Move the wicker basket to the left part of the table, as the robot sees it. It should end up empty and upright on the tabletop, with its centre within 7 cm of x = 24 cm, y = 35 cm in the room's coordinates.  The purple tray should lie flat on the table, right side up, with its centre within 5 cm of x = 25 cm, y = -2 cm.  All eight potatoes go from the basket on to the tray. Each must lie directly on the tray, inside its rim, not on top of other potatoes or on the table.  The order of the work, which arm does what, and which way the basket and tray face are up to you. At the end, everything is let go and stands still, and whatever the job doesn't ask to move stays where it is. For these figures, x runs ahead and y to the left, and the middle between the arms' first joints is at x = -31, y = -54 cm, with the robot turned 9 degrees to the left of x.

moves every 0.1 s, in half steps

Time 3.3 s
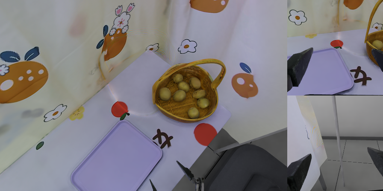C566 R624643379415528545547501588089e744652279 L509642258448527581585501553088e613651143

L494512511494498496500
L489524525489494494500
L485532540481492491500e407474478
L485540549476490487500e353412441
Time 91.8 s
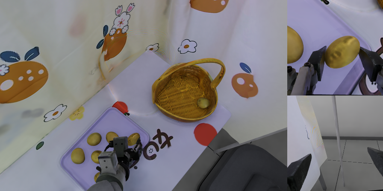C566 R624643379415528545547501588089e744652279 L486688287518573566597476501049e525588179

L496512500500498500519
L500506500500498500519
L500500500500500500516
L502498499500500500506
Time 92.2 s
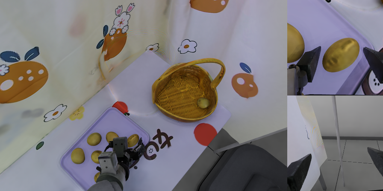C566 R624643379415528545547501588089e744652279 L486689287517573566597476501067e525588180

L497484497
L492472493
L488452488
L486440484
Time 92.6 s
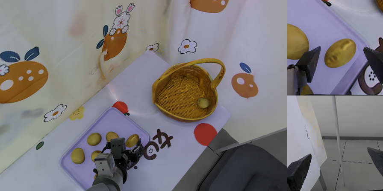C566 R624643379415528545547501588089e744652279 L484683285517573566597476502067e526587178

L490458492
L497484499e503506492
Le500510496
hold
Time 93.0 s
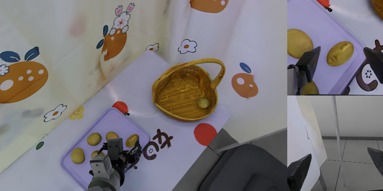C566 R624643379415528545547501588089e744652279 L483679284517573566597476502067e527586175

hold
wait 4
L509486505500510504500
L520470511501520508500
L531458525504528514500
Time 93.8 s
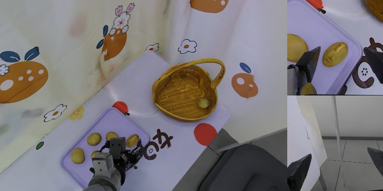C566 R624643379415528545547501588089e744652279 L486676285520574564598480493067e527585176

L543458533503532516500
L551462534504536518500
L552468532504536518500
L550474528503536516500
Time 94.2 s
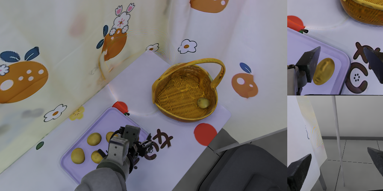C566 R624643379415528545547501588089e744652279 L495669290526576560595492468067e526581178

L550476528503536516500e495498513
L547480527504536518500e495502513
L549480531506536517500
L550484528503536516500
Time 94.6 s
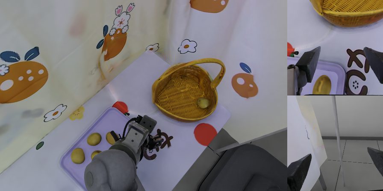C566 R624643379415528545547501588089e744652279 L505666295531578554584505445067e525580181

L549484526504536518500
L546486525504538518500
L548488524503538516500
L546490525503536516496
